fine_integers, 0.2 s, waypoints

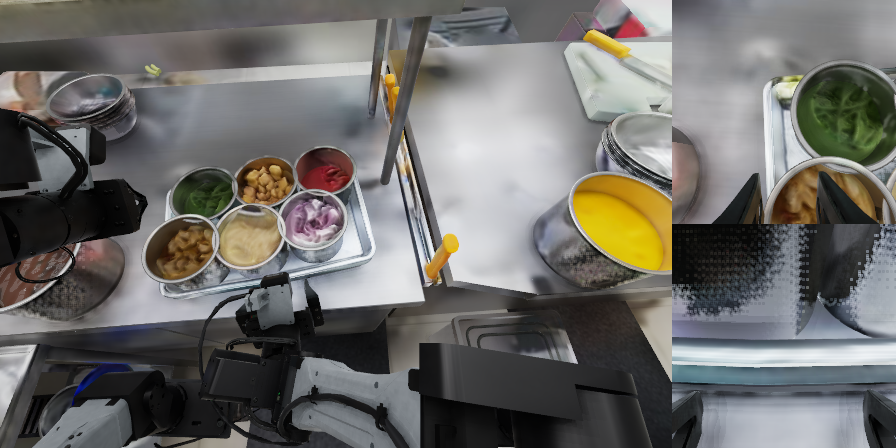R 188 110 31, 87 18 -47, 22 -98 2, 90. L 267 314 208, 64 13 -76, 21 -98 0, 32. Camera 56 0 551, 47 2 -88, 2 -100 -1
18806,11030,3058,-25947,-3014,-15719,8967,26717,31390,20840,-28630,-2986,-10652,3202

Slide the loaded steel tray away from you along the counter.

22859,12411,3272,-25851,-3129,-15451,8998,26727,31318,20834,-28663,-2912,-10659,3212
